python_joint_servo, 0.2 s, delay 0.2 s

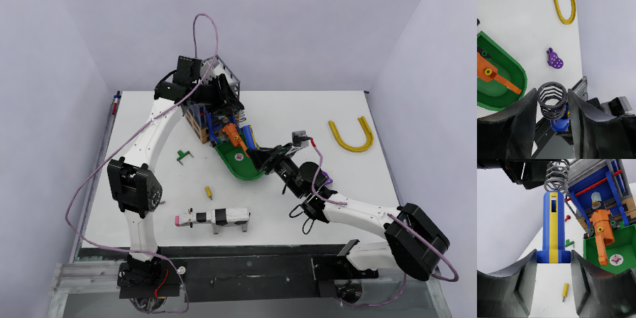R joints 43 76 32 49 7 37, 304 -20 250, 80 59 10, 52 -62 -59, 38. L joints -20 113 117 -44 36 -38, 429 35 299, 39 -76 -51, -18 -61 77, 35. Camera -169 60 981, 52 -3 -86, -3 -100 2
right.servo_j([0.751, 1.332, 0.551, 0.862, 0.119, 0.642])
right.gripper.move(0.038)
left.servo_j([-0.351, 1.968, 2.041, -0.769, 0.634, -0.662])
left.gripper.move(0.035)

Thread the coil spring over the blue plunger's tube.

right.gripper.move(0.000)
left.servo_j([-0.366, 1.920, 1.972, -0.668, 0.664, -0.678])
left.gripper.move(0.000)
